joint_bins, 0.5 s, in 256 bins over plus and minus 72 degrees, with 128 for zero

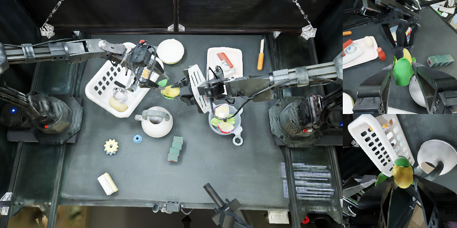R joints -1 -4 28 -37 25 171, 53 -4 183, 26 67 -69, -69 -37 -62, 30. L joints 26 -8 35 -74 37 97, 71 38 210, -26 -83 -49, -95 32 -4, 30. Camera -279 -2 925, 32 2 -95, 2 -100 -1

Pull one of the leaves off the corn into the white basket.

128 128 128 128 128 128 0 131 124 126 147 132 111 0
